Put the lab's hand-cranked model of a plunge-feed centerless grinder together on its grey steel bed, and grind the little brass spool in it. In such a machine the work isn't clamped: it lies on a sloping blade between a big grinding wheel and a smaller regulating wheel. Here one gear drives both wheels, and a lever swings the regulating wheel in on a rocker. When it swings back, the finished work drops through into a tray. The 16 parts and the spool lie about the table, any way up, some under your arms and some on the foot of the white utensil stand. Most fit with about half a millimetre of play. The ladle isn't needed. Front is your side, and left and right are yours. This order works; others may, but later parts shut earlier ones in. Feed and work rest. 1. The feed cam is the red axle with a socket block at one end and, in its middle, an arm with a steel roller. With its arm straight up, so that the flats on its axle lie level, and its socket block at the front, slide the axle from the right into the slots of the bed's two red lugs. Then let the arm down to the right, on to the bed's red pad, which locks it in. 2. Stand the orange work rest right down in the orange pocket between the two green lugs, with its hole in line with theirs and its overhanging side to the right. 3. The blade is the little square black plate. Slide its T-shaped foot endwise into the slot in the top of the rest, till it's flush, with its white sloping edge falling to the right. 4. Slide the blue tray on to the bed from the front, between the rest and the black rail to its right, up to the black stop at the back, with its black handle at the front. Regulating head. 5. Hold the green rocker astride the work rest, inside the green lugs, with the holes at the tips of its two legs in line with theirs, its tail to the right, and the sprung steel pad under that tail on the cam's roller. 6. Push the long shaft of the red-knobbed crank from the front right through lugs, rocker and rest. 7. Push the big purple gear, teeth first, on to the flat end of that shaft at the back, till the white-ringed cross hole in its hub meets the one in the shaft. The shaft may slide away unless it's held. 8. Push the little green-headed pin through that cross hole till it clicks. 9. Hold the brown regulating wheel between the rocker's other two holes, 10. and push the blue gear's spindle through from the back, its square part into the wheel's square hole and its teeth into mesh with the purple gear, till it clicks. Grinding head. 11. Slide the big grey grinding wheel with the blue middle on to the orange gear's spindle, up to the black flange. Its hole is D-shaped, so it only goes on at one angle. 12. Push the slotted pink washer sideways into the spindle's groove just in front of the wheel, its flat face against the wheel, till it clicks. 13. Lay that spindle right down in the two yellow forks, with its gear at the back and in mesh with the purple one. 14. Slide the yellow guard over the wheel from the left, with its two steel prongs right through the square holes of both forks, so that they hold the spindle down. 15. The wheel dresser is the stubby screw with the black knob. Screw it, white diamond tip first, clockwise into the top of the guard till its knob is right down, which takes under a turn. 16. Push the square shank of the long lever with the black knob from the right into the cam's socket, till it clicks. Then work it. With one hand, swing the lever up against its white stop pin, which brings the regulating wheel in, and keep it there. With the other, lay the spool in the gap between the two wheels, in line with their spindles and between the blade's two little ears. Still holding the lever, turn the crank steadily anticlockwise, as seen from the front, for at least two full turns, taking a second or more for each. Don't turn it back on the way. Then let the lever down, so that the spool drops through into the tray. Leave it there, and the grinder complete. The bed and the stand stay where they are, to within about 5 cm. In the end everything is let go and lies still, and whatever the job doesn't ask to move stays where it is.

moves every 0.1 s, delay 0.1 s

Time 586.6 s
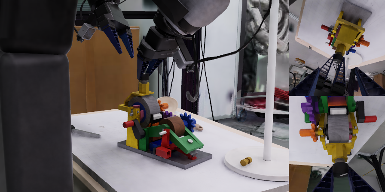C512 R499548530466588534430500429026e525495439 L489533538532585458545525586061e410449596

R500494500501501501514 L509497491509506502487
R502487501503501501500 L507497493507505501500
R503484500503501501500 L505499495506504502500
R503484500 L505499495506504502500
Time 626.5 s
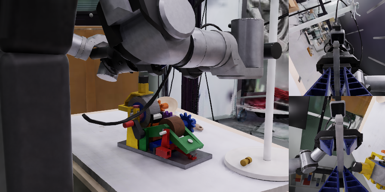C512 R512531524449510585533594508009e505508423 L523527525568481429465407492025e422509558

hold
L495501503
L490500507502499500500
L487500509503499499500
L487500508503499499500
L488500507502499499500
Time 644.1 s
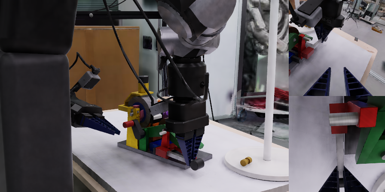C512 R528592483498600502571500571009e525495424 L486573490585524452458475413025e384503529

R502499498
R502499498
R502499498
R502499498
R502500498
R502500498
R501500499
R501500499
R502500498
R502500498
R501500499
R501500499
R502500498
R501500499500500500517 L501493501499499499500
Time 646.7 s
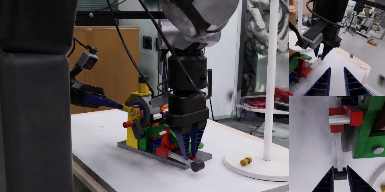C512 R527587484498600504572499569025e526494423 L488556491588509453457471415025e380500530

R503492497500502499500 L501487500498500498500
R502494495500504499500 L502486501498499497500
R502496493501504498500 L501486502497500497500
R501498491501504498500 L502486504497500498500
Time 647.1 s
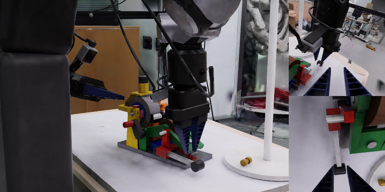C512 R528584483500600506575496566025e526493420 L488550492588503452456469416025e379499532

R500498491501505499500 L503485504498500498500
R501497492501505499500 L503485503498499497500
R502497492501505499500 L503486503497499497500
R501497492501505498500 L503486503497500497500e499499506
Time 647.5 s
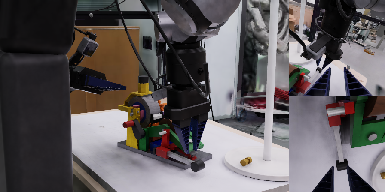C512 R528583481502600508579494562025e525492417 L489545493588499453455468417025e379499532

R501498492501505498500 L503486503498500497500e500499507
R500499491501504499500 L505490504498500498500
R502499490501505499500 L509493507497500498500
R501499489502505499500 L511493508497500497500
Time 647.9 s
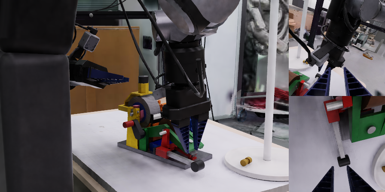C512 R528581479504599510582491556025e524492413 L491540494588494453454466418025e379499534

R501499490502505499500 L511494509497500497500
R501499489501505499500 L511494509497500497500
R501499490501505498500 L511495510497499497500
R501500489501506498500 L511494509497499497500
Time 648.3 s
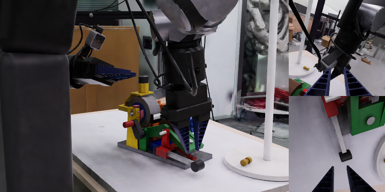C512 R528581476507599513586488550025e523491408 L496538498588488453452465419025e383501536

R500500492501504499500 L507496506
R501500491501504499500 L508500506498500498500
R502499489502506499500 L510504508497500497500
R501499486503507499500 L512505510498500497500
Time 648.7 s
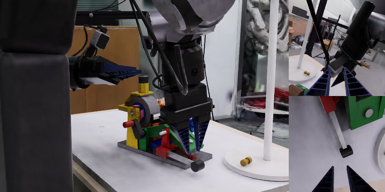C512 R528580474509598516589485543025e521491404 L499537500587483454451464421025e386504537

R501499487503507499500 L511505510498500497500
R500500487502507499500 L511504509497499497500
R501500491501504499500 L507504506
R503500489502506499500 L503502502e504501506
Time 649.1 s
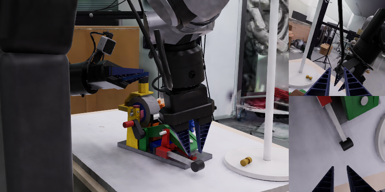C512 R528580470512597519592482534025e518489397 L503539504587478455450463422025e392507537

R506499486504509498500 Le501499506
R505499482504510498500
R503499485503508499500
R506499487504508499500
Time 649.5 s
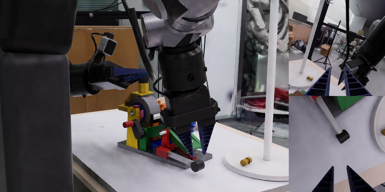C512 R530579465517596524595478521025e515487391 L504538504587478456450463421025e393508538

R511499488505509499500
R512500486504510499500
R510500489503508499500e490497490
R511501492503507499500
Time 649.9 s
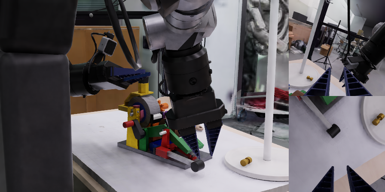C512 R534578462521593529597476507025e512485387 L504538504587478456450463421025e393508538

R515501495505509499500
R516501495505510499500
R513502493503508500500
R513502497504508500500
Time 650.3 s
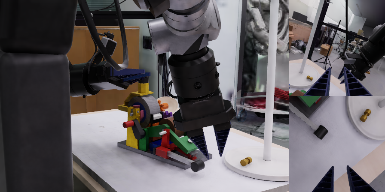C512 R540578462525591534597476494025e509485385 L504538504587478456450463421025e393508538

R514502501505509499500
R514502503505509500500
R510502502504507500500
R510502503505507500500
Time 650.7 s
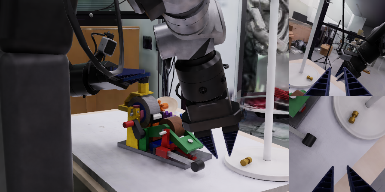C512 R544578464529588537595476482025e508486385 L504539504587478456450463421025e393508538

R509502506506509501500
R511502507506509500500
R509502506505507500500
R507503505505508501500
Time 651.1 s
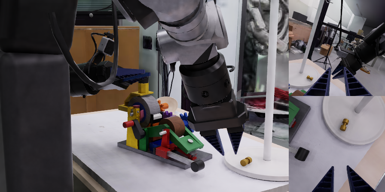C512 R549578469533584542593479469025e505489386 L504539504587478456450463421025e393508538

R507503508505509501500
R506503509506508501500
R506502507505507500500
R506503506505507501500
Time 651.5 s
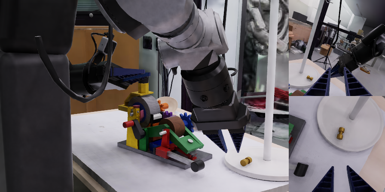C512 R551579473537581546589483457025e502493388 L504539504587478456450463421025e393508538

R506503509506508501500
R507503509506508501500
R505503508506507501500
R505503506505506501500
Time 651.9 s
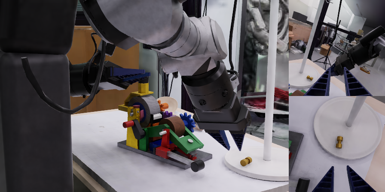C512 R553579478541577549584489448025e499496391 L504539504587478456450463421025e393508538

R504504505505506502500
R505504504504505501500
R504504503503505501500
R503504503503505501500
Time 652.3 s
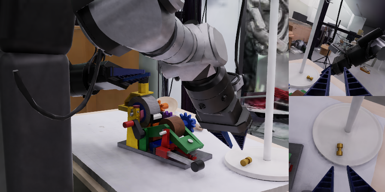C512 R555579482544573552580495440025e497499393 L504539504587478456450463421025e393508538

R503503503503504501500
R502504500502502501500
R502504500
R503505500500501500500
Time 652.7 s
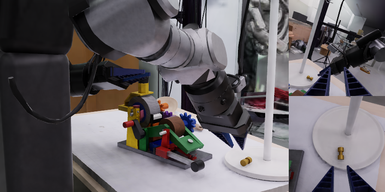C512 R556580483545572554578498437025e495501395 L504539504587478456450463421025e393508538

R503505501e497504505
R502505500500501500500
R502504500
R502505499500501501500
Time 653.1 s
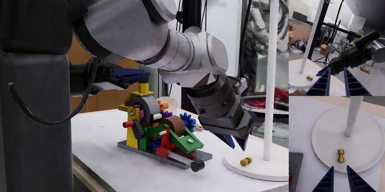C512 R557581485545571554577499437025e495502397 L504539504587478456450463421025e393508538

R503505500
R502505501
R501505502500501500500
R502505501
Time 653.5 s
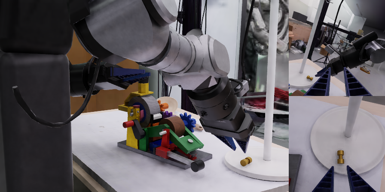C512 R558583486545571554577500436025e495503398 L504539504587478456450463421025e393508538

R503505500
R503504500500501501500
R501503501
R500502499
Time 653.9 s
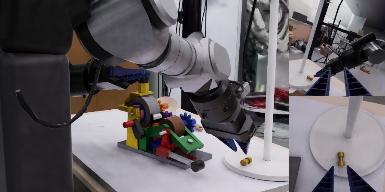C512 R559584487546571554576501435025e495504399 L504539504587478456450463421025e393508538

R500502498
R500502498
R500502498
R500502498
R500502498
R500501498
hold
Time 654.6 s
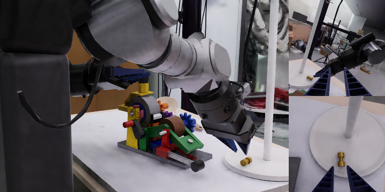C512 R559584486545571554576501435025e496504400 L504539504587478456450463421025e393508538

hold
R505506503500501501509
R509511505501502503509
R509509507502502503505
R507508505
R504507506
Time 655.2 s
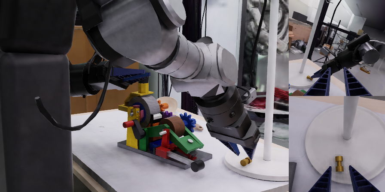C512 R562587488544571554574504433033e499504403 L504539504587478456450463421025e393508538

R503507505
R502505504
R502504503
R502503503
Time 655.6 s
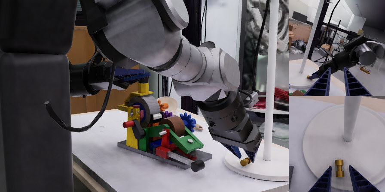C512 R563590490544572554574504433033e500505405 L504539504587478456450463421025e393508538

R502503503
R502504504
R501504504
R500502502
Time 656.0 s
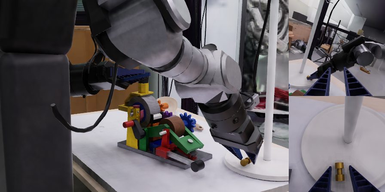C512 R564591491544572554574504433033e501505407 L504539504587478456450463421025e393508538

hold
hold
hold
R500500501500499499466
R500500501500500500466
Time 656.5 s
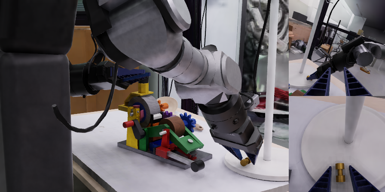C512 R564591491545571554575504434020e501506408 L504539504587478456450463421025e393508538

R500501500499500500480
R500501500500500500486
R499501500500500500486
R499501499500500500486
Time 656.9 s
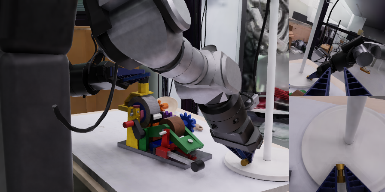C512 R565591492545571554575504434015e501506408 L504539504587478456450463421025e393508538

hold
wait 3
R499495499 L501500495500500500522
R499488499500500501490 L502501490500500500522
R502484500501500501490 L503501486500500500514
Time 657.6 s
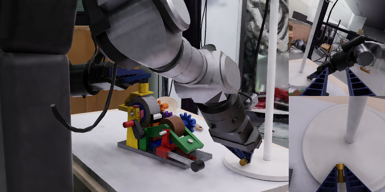C512 R564590491544572554575504434015e501505407 L504539503587478455450463421039e393508538

R503483501502501501490 L503501486
R501484501 L503501486
R501490501 L502500492
R498491501503500503490 L505499494
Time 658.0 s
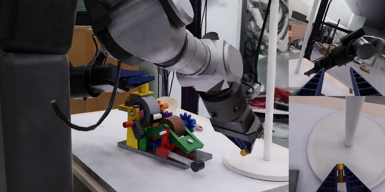C512 R564584491543571555574506433015e502503403 L505539498587478455450463421047e394509535

R495488500505501506490 L509498494
R495485501506500506490 L511496492e508503503
R493485502506500506490 L512495492e508503504
R496489501504500503490 L508496493
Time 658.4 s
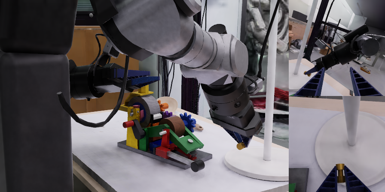C512 R561580491538571559573517433015e504501400 L508539496587479456451463421047e396509535

R494490503504501504490 L504497497
R491490501504501506490 L502498499
R491488501505501506490 L502498500
R491488501505501506490 L502498500
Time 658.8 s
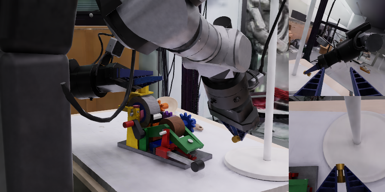C512 R558576492533570563570526434015e505498397 L510539495587479455450463421047e397510536

R493491501504500505490 L501498499
R493490501504500505490 L501498499
R491489501504500505490 L501498500
R491488502505500506490 L501498500
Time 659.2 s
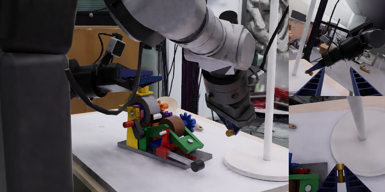C512 R555572492528569567567536435015e507494393 L510539495587479455450463421047e397510536

R489489501505501507490
R493491501503501504490
R492491502503500505490
R491489501504500507490 Le502500505
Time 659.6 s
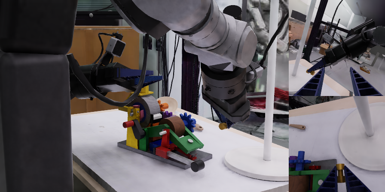C512 R550568492521567571562547437015e508491390 L510538495587479455450463421047e397510536

R492488501504500506490 Le502500506
R491488502504500506490
R493491502504500505490
R493491501503500505490
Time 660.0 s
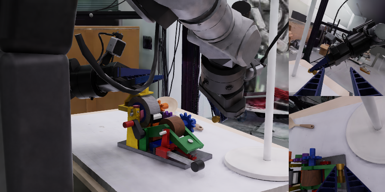C512 R546564492515565575557556440015e510487388 L510538495587478456451463421047e397510537

R491490501503501506490
R490488502504500506490
R490489501504500507490
R494491500503500505490
